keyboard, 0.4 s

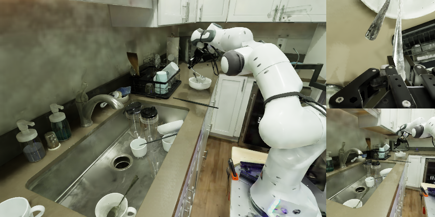R 209 334 1290, -35 84 40, -74 2 -67, 21. Camera 479, 0 47 88, 100 0 0

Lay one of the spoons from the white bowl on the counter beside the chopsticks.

> f1 w1 x21
